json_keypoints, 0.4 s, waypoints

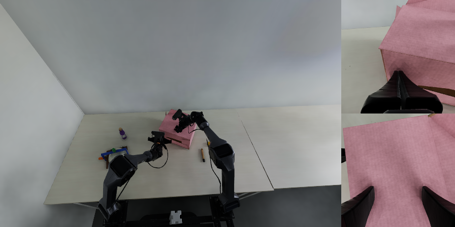R 487 -84 157, 29 40 -87, 81 -58 0, 69. L 441 42 110, 85 -15 -51, -17 -99 0, 0. Camera -76 10 987, 64 -4 -77, -4 -100 2
{"right": {"points": [452.1, -132.5, 261.3, 450.9, -58.0, 157.2, 523.4, -109.9, 157.4]}, "left": {"points": [339.2, 59.8, 171.3, 439.1, 32.2, 110.0, 442.5, 51.9, 109.9]}}

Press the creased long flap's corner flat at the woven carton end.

{"right": {"points": [448.2, -133.2, 238.7, 436.1, -62.2, 132.8, 510.7, -112.0, 128.9]}, "left": {"points": [345.6, 61.5, 162.7, 444.6, 35.5, 99.3, 447.8, 55.3, 99.4]}}
